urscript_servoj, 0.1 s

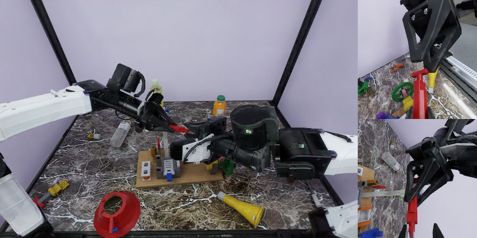R joints 80 72 62 -7 30 -66, 170 -28 322, 67 70 -26, 37 -1 93, 26. L joints -41 96 86 -33 64 57, 210 18 295, -35 -89 -29, -87 43 -26, 14. Camera -171 -6 653, 76 1 -65, 0 -100 -1
servoj([1.3925, 1.2633, 1.0850, -0.1289, 0.5315, -1.1585]) # right
rq_move(186) # right
servoj([-0.7148, 1.6753, 1.5002, -0.5728, 1.1155, 0.9873]) # left
rq_move(217) # left

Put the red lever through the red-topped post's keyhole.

servoj([1.4094, 1.2409, 1.0499, -0.1581, 0.5802, -1.1478]) # right
rq_move(185) # right
servoj([-0.7146, 1.6772, 1.4963, -0.5738, 1.1081, 0.9892]) # left
rq_move(250) # left
